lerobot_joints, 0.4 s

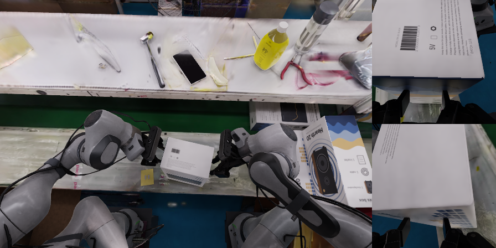R joints 44 -54 -30 -163 15 117 -57, 244 -102 305, -18 59 -79, 93 -17 -34, 51. L joints -50 -51 34 -159 -7 121 80, 286 108 307, -12 -54 -84, -98 21 0, 51. Camera 73 2 1204, 37 1 -93, 3 -100 0
{"right_j1.pos": 44.3, "right_j2.pos": -54.2, "right_j3.pos": -30.3, "right_j4.pos": -162.9, "right_j5.pos": 15.4, "right_j6.pos": 117.0, "right_j7.pos": -57.0, "right_grip.pos": 57, "left_j1.pos": -50.1, "left_j2.pos": -50.8, "left_j3.pos": 34.5, "left_j4.pos": -158.7, "left_j5.pos": -7.4, "left_j6.pos": 121.1, "left_j7.pos": 79.6, "left_grip.pos": 57}

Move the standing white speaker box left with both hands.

{"right_j1.pos": 46.7, "right_j2.pos": -55.1, "right_j3.pos": -28.0, "right_j4.pos": -159.7, "right_j5.pos": 19.6, "right_j6.pos": 117.1, "right_j7.pos": -54.0, "right_grip.pos": 57, "left_j1.pos": -52.3, "left_j2.pos": -53.2, "left_j3.pos": 31.7, "left_j4.pos": -157.1, "left_j5.pos": -10.9, "left_j6.pos": 120.2, "left_j7.pos": 76.1, "left_grip.pos": 57}
